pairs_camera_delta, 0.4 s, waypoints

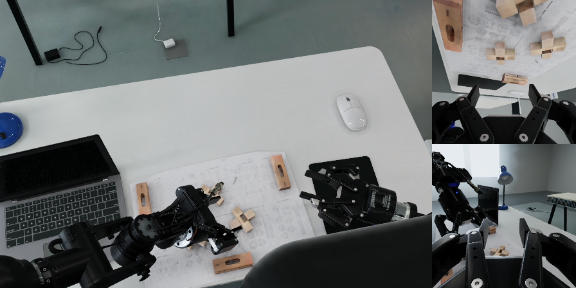R 185 82 798, -95 -28 13, 31 -85 42, 45. L 27 157 883, 60 -3 80, -55 -74 39, 81. Camera 964, 0 -44 -90

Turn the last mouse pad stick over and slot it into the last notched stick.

R: position x=+0 y=+0 z=+0 grip=+1 | L: position x=-106 y=-6 z=-48 rotation rx=+0.5 ry=-0.6 rz=-0.3 grip=+1
